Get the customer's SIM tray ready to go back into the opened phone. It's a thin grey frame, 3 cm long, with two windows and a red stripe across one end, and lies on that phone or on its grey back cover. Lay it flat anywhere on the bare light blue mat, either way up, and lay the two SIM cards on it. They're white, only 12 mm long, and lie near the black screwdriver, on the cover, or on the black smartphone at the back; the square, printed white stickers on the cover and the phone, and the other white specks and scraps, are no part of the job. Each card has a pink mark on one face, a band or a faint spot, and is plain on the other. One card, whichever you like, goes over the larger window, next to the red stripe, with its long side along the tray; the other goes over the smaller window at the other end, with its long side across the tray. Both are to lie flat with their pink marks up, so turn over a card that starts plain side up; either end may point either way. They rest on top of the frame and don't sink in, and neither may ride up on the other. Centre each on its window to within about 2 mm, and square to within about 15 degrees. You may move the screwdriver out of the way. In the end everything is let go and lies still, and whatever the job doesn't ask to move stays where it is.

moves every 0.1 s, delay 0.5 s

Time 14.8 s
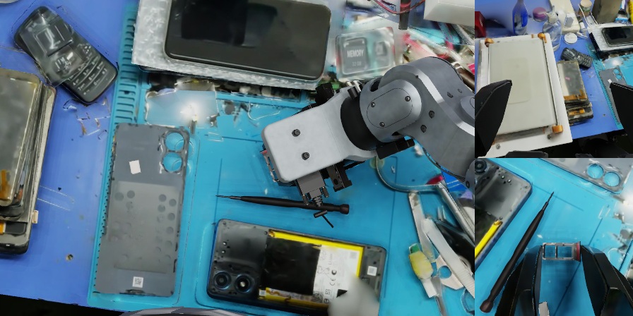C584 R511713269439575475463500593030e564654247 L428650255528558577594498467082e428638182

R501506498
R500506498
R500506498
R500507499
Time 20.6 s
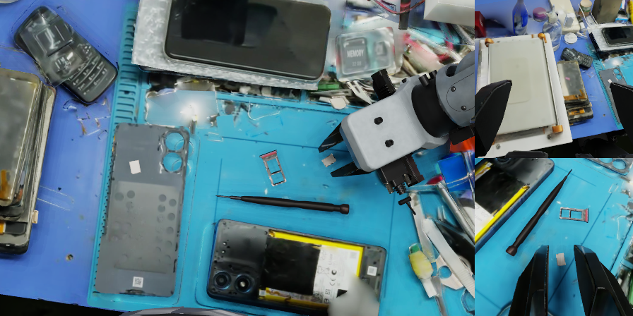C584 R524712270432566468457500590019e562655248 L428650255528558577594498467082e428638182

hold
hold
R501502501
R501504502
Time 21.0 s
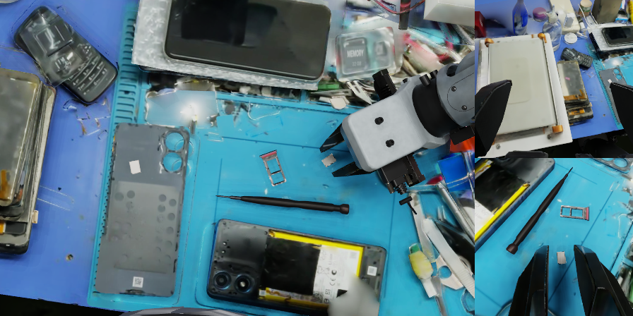C584 R524712270432566468457500590019e562655248 L428650255528558577594498467082e428638182

R502505503
R501504503
R500502503
R500502502
R500502501500500501500
R500503501
R500503502
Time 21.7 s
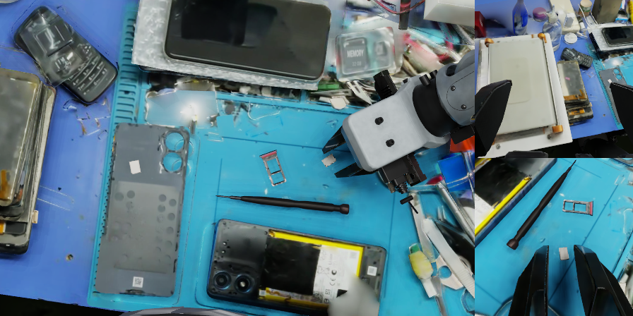C584 R525714270434567467456501590019e561656249 L428650255528558577594498467082e428638182

R500503502
R500503502
R500503502501500501500
R500504501
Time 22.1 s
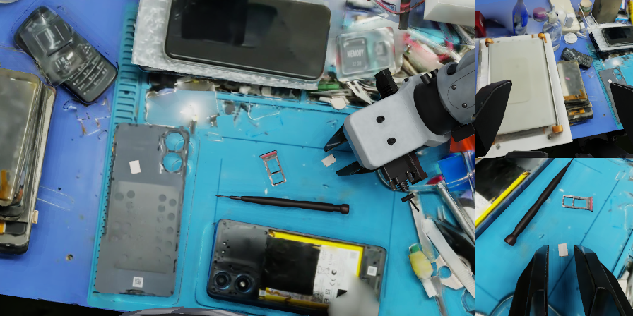C584 R525715270434567467456501590019e559658249 L428650255528558577594498467082e428638182

R500504501
R501503501
R500502501e488507501
Re491505501
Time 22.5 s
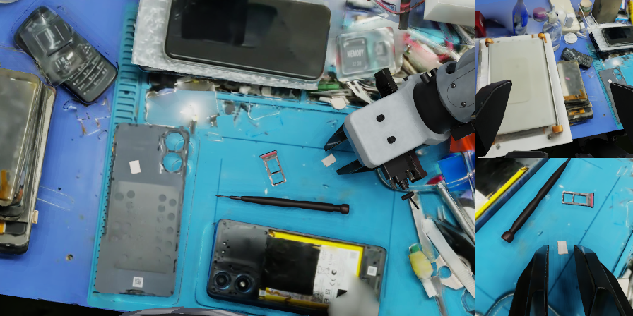C584 R525716270434567466456501590019e557660249 L428650255528558577594498467082e428638182

Re494504501
Re494503500
Re495503500
hold
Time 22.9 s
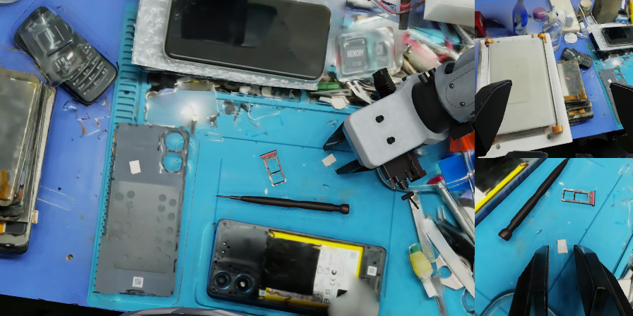C584 R525717271433566467455500589019e554662250 L428650255528558577594498467082e428638182

hold
hold
hold
R501501499499500500487
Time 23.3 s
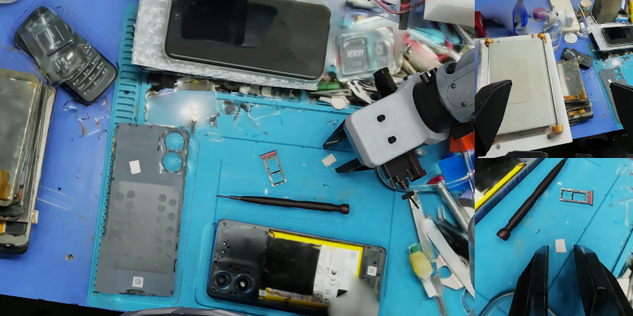C584 R525717271433566467456499590019e553663250 L428650255528558577594498467082e428638182

R501501499499500500487
R500501500499500500493
R501501499
R501501498
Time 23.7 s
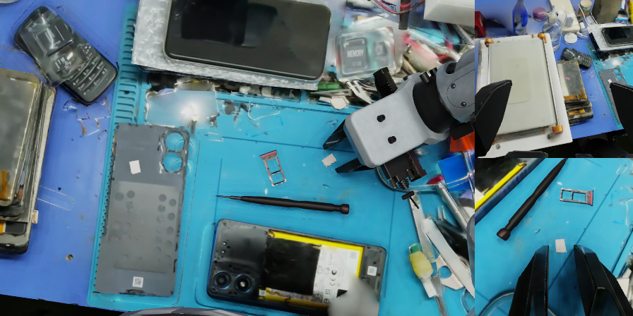C584 R525717271433566467455499590019e552663250 L428650255528558577594498467082e428638182

R501501499
R501498499
R501494499
R499487499507496498500e535464502
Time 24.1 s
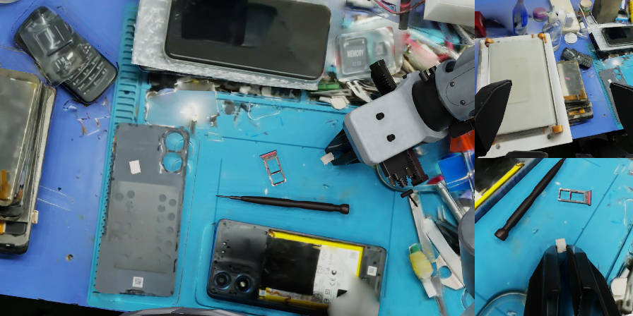C584 R525717271433566467456500590007e551664250 L428650255528558577594498467082e428638182

R497482500514492495500e539450503
R491480495517487494500
R485483494516485495500
R488481501518487495500
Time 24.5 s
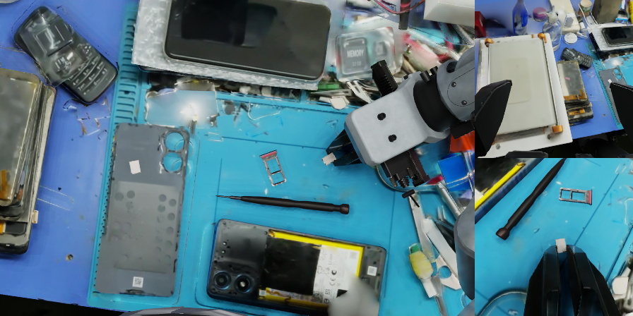C584 R526717271433566467456500590007e552662250 L428650255528558577594498467082e428638182

R488482504519487495500
R487483507520487495500
R486483509520487495500
R485484511521488495500
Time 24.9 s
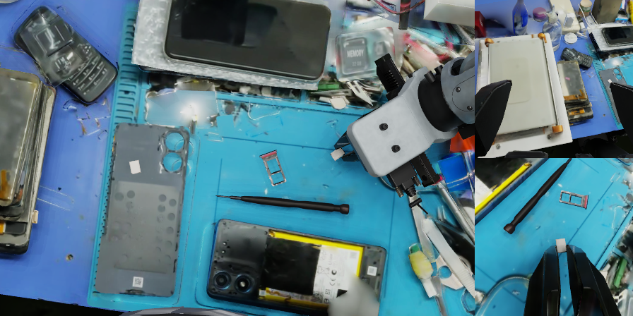C584 R526710272441576474447488584007e563647251 L428650255528558577594498467082e428638182

R485485513521488495500
R484486514521488495500
R483487515520488495500
R486489513515492497500
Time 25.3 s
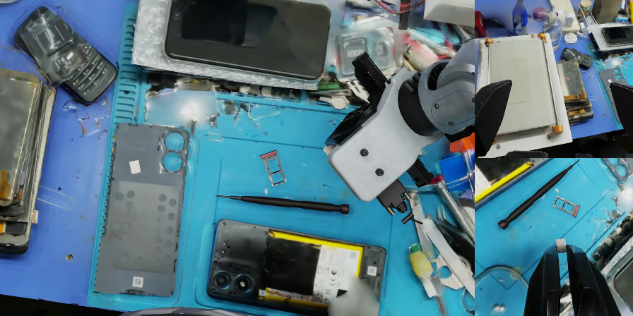C584 R524705273449584482436476573007e566638250 L428650255528558577594498467082e428638182

R486490514515492498500
R484489515517491498500
R484489514516491498500
R484490514515491498500
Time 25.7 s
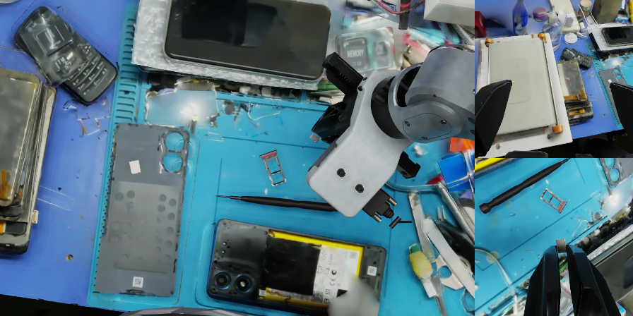C584 R520701276457590495424468557007e566633250 L428650255528558577594498467082e428638182

R485491514515491497500
R484490515515491498500
R485490514515492498500
R485491514514492498500
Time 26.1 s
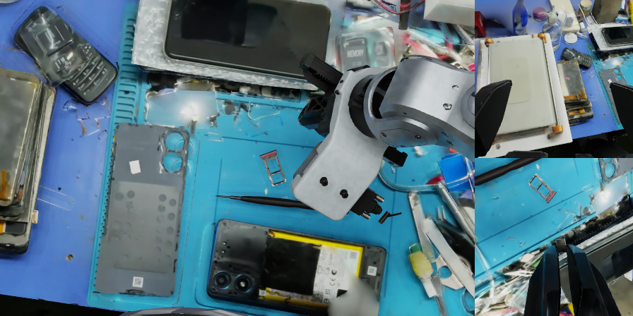C584 R518700279462592505418463544007e565631251 L428650255528558577594498467082e428638182

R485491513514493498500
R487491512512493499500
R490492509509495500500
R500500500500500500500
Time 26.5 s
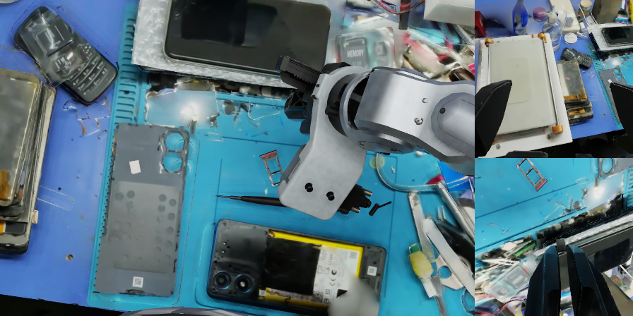C584 R515699282465593514413462531005e564631252 L428650255528558577594498467082e428638182

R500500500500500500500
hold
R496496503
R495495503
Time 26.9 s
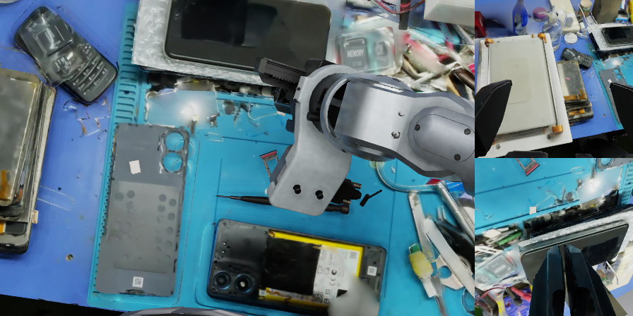C584 R512699285467592523410462521002e562631253 L428650255528558577594498467082e428638182

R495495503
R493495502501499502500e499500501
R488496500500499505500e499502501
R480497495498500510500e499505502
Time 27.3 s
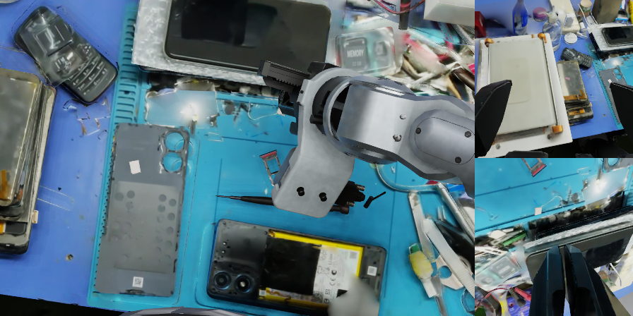C584 R513700284468592523409463521002e562632253 L428650255528558577594498467082e428638182

R471497491495501516500e498508502
R464495488493503521500e498510502
R457492485491504525500e498513502
R454488485489506529500e498516502
R450482485488509533500e497518501
R450477489487512536500e497520500
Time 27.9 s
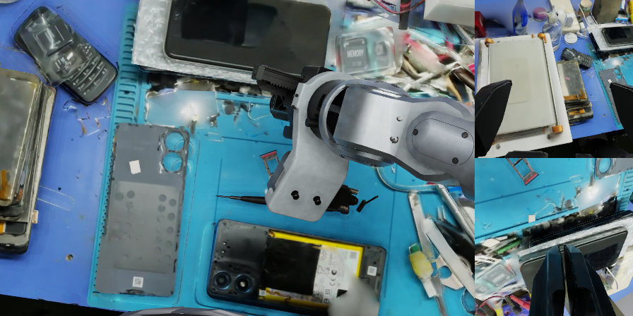C584 R509701282461590520413457523002e562634253 L428650255528558577594498467082e428638182

R452472494486516537500e497522499
R456468498485519539500e497524498
R463465507484523539500e497524496
R471464513483526538500e497525494
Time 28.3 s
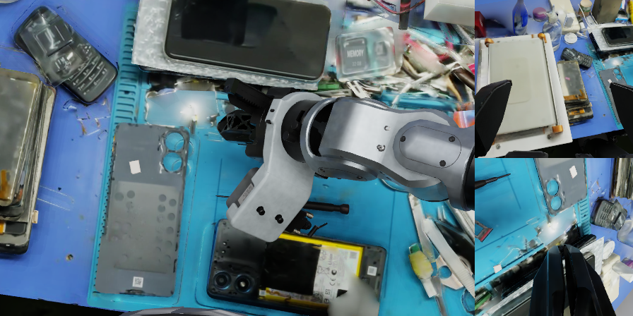C584 R497700276440579512428439534002e562638254 L428650255528558577594498467082e428638182

R481466520482530537500e497526492
R493471527482534535500e497526490
R503478529481536532500e496526488
R512486530480538529500e496525487
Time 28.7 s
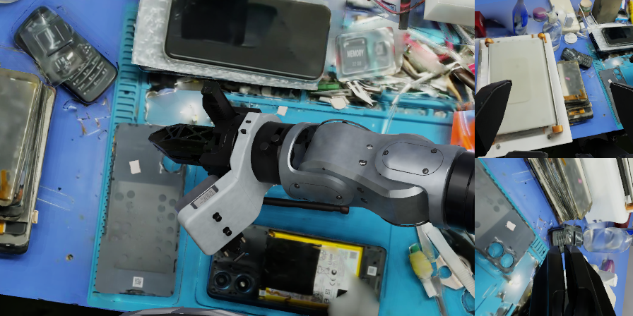C584 R482694273415550516467426559002e561647253 L428650255528558577594498467082e428638182

R521495529480539525500e496525485
R528504526479540521500e495524484
R534513521479540518500e495522482
R537519514478539515500e495520482
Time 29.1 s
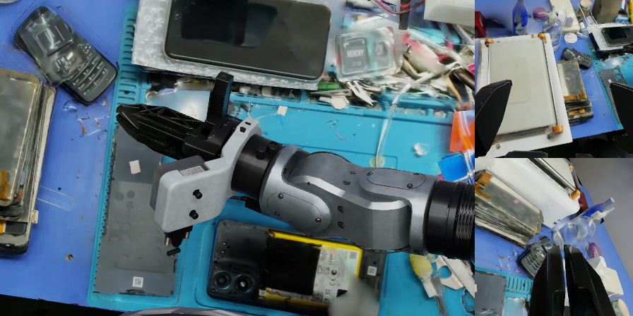C584 R477686279411520541523440577002e560656249 L428650255528558577594498467082e428638182

R538524506478537511500e495518482
R538527499478534508500e496516482
R535528492479530506500e496514482
R532527487481527504500e496512483
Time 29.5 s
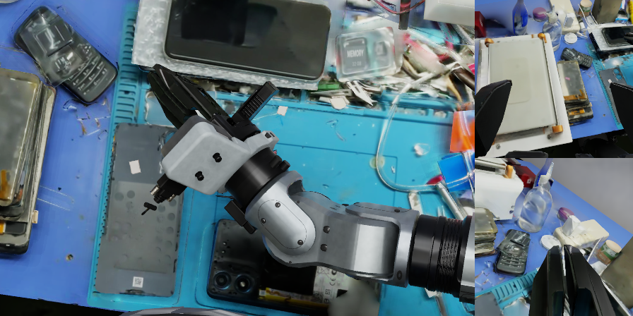C584 R486689288436514576570472565002e559665243 L428650255528558577594498467082e428638182

R527523485483524503500e495511485
R521519483485520502500e495509487
R516515484487516501500e496507489
R511510487491511501500e497505492
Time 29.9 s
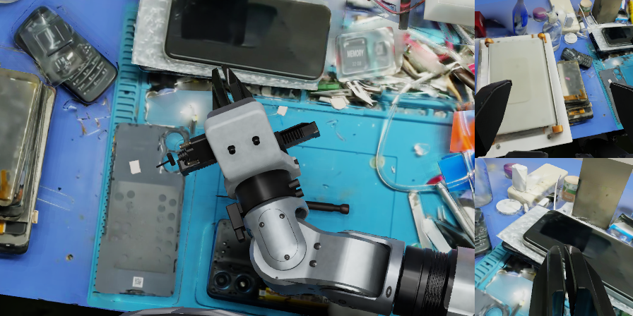C584 R502701289476536590596495528002e557672236 L428650255528558577594498467082e428638182

R505505492495506502500e498503495
R501500496498503502500e499501497
R497497498
R496496499
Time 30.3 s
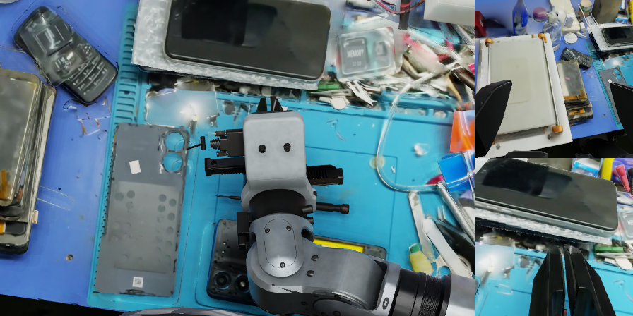C584 R511710284497552586600498504002e556675231 L428650255528558577594498467082e428638182

R495497499
R496497499
R496497500
R497496500
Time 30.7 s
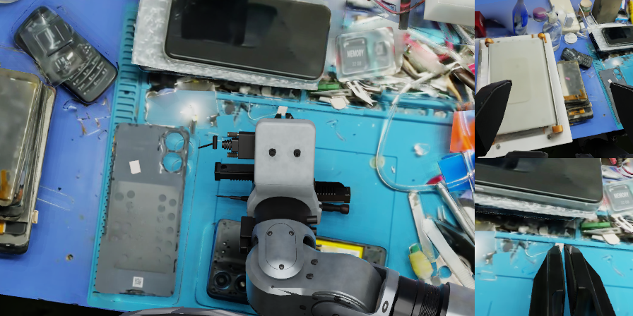C584 R514713281505558582600497496002e556676230 L428650255528558577594498467082e428638182

R498498500
hold
hold
hold
hold
